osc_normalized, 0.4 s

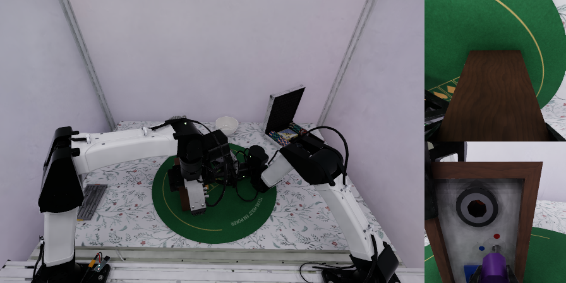R 309 21 80, -28 96 2, 96 28 2, 21. L 231 76 135, 25 8 -96, -27 96 1, 86. Camera -167 -1 655, 76 2 -65, 2 -100 0

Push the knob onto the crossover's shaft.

[0.003, -0.002, 0.000, -0.008, 0.011, -0.008, 0.78, -0.004, 0.000, 0.000, 0.000, 0.000, 0.000, -0.53]
